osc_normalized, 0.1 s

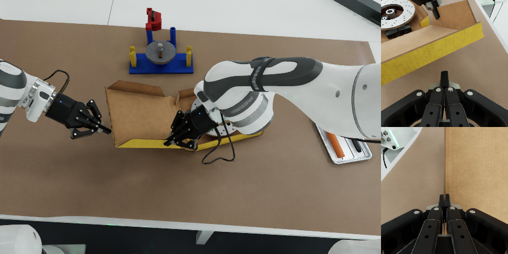R 344 61 105, -26 73 -63, 94 33 0, 4. L 361 242 123, -16 -81 -57, -98 19 0, 0. Camera -9 7 837, 49 -1 -87, 4 -100 4

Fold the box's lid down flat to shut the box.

[0.000, 0.000, 0.000, 0.000, 0.000, 0.000, 0.99, 0.004, -0.013, -0.001, 0.000, 0.000, 0.000, 1.00]
